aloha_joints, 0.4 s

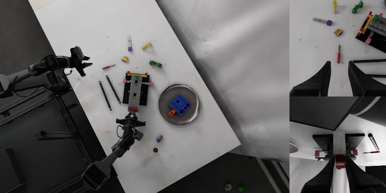R joints 21 94 -37 93 24 61, 305 -87 92, 42 58 -70, -82 57 -1, 16. L joints -1 47 -33 -5 40 5, 230 275 206, 67 -5 -74, -8 -100 0, 29. Camera 310 -223 1442, 8 14 -99, 88 -48 0
[-0.016, 0.816, -0.576, -0.086, 0.702, 0.085, 0.29, 0.367, 1.649, -0.645, 1.619, 0.421, 1.069, 0.16]

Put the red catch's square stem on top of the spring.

[-0.019, 0.821, -0.572, -0.072, 0.691, 0.071, 0.29, 0.367, 1.650, -0.643, 1.626, 0.421, 1.060, 0.03]
